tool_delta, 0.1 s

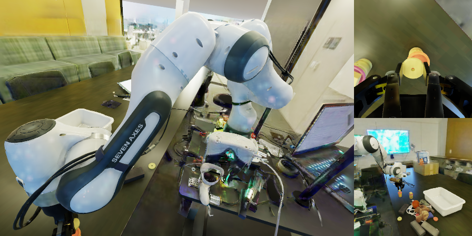R -235 532 190, 0 100 -5, 37 -5 -93, 38. Camera 634, 8 53 85, 99 -15 0

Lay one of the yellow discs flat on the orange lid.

R492511504505502501462
